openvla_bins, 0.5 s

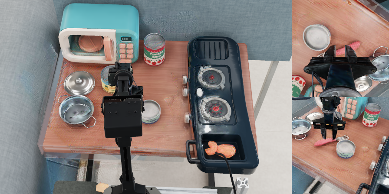R -53 25 1238, 1 56 83, -89 38 -25, 22. Camera 1102, 0 -56 -83

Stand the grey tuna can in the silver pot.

142 133 129 127 129 131 113
